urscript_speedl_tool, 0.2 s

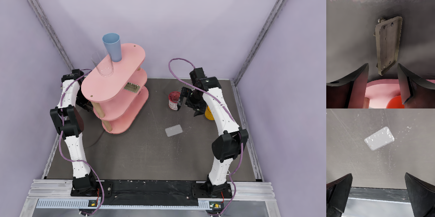R 142 766 463, -18 96 22, 95 23 -23, 88. L -439 911 573, -17 98 6, 46 3 89, 46. Camera 973, 2 85 53, 100 -2 0

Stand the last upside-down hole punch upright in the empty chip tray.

speedl(in_tool([-0.001, 0.002, 0.001, 0.00, 0.00, 0.00]), a=5) # right
rq_move(3) # right
speedl(in_tool([-0.006, -0.004, 0.034, 0.00, -0.02, 0.00]), a=5) # left
rq_move(123) # left
